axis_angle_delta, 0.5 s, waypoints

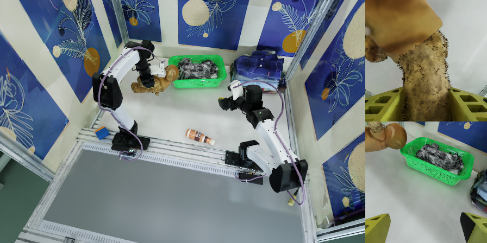R 226 -161 248, 72 58 -38, 67 -73 14, 75. L 267 253 219, 20 -7 -98, -89 -42 -15, 40. Camera -502 -85 981, 58 12 -81, 20 -98 0

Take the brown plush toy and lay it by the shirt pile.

right position: -2.3 3.3 2.9; rotation: -0.44 -0.70 0.57 7.0; gripper: 7.4
left position: 1.6 -13.5 0.5; rotation: -0.12 -0.03 -0.99 36.6; gripper: 0.0
